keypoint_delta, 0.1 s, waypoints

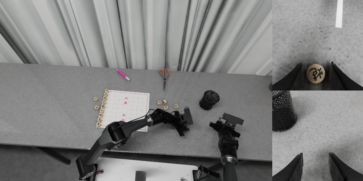R 480 826 343, 33 65 69, 90 -1 -43, 36. L 295 880 353, 70 71 6, 7 1 -100, 36. Camera 905, 0 82 57, 100 0 0

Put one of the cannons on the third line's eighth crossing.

R500501500505499498497499501 L501506501497503505497504496
